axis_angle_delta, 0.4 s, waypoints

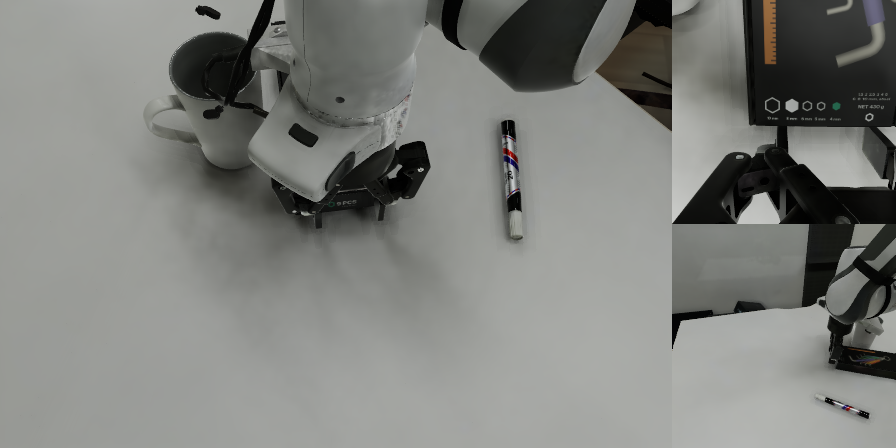R 619 68 22, 0 0 -100, -83 55 0, 60. Camera 824 280 576, -30 -34 -89, -75 67 0

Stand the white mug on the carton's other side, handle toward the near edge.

position: 1.6 0.6 5.9; rotation: 0.02 0.08 1.00 5.4; gripper: 5.9
